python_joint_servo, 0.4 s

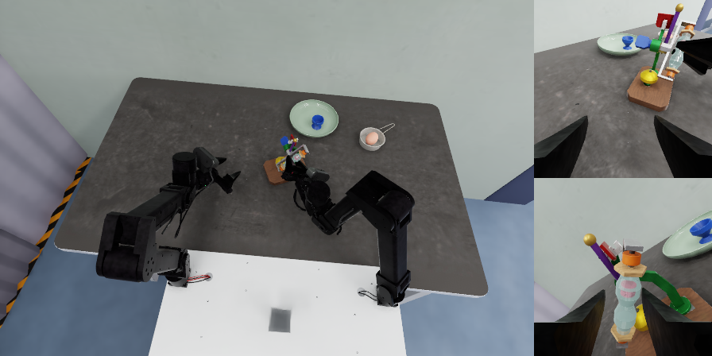R joints 48 115 38 80 23 39, 376 -7 115, 92 40 0, 30 -69 -66, 40. L joints -1 69 25 16 35 18, 328 194 115, 68 -59 -43, -65 -76 0, 69. Camera -181 40 911, 52 3 -86, 9 -100 1
right.servo_j([0.836, 2.012, 0.666, 1.399, 0.402, 0.672])
right.gripper.move(0.040)
left.servo_j([-0.016, 1.205, 0.441, 0.281, 0.612, 0.314])
left.gripper.move(0.069)

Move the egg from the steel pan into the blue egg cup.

right.servo_j([0.863, 1.982, 0.583, 1.453, 0.429, 0.670])
right.gripper.move(0.046)
left.gripper.move(0.070)
